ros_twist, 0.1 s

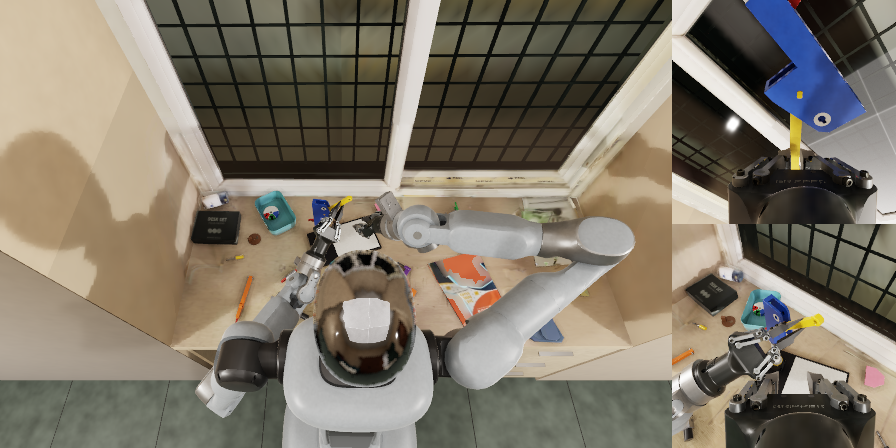R 420 -21 338, 49 41 -77, 64 -77 0, 33. L 508 33 303, 82 -43 38, 10 76 64, 12. Camera -151 26 1309, 50 2 -86, 0 -100 -2

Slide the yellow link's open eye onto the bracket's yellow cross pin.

right_twist: {linear: {x: 0.000, y: 0.000, z: 0.000}, angular: {x: 0.00, y: 0.00, z: 0.00}}
right_gripper: {position: 0.034}
left_twist: {linear: {x: -0.001, y: 0.011, z: -0.013}, angular: {x: 0.00, y: 0.00, z: 0.00}}
left_gripper: {position: 0.000}
